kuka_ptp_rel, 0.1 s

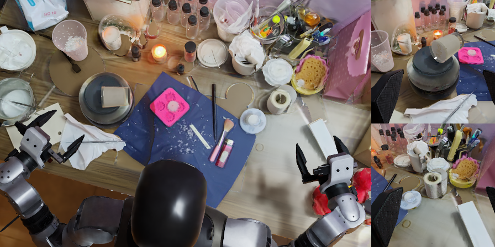R joints 4 -27 -59 -31 18 53 70, 232 -284 181, 89 37 -28, 37 -93 -5, 82. L joints 13 29 66 -30 -20 39 -85, 189 274 182, 82 -49 -30, -53 -85 -4, 82. Camera -17 -27 1233, 23 4 -97, 15 -99 0

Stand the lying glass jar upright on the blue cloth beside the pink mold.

L: PTP_REL {A1 -1.16, A2 3.19, A3 -3.36, A4 3.40, A5 -0.62, A6 -3.09, A7 -0.31}
